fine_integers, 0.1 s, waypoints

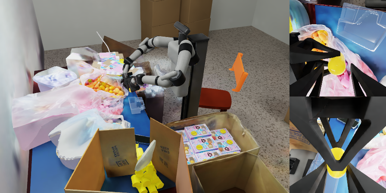R 360 -77 201, -6 83 -56, 100 8 1, 31. L 359 -56 221, 4 -57 -82, -8 82 -57, 48. Camera 856 1552 1296, -29 -77 -56, -94 35 0
36042,-7660,20120,-15562,-16906,-8335,3139,35884,-5636,22051,-1348,29810,-9309,4843

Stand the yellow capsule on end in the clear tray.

36001,-7556,20443,-15714,-17091,-8171,2469,35883,-5704,22089,-1319,29805,-9329,4788
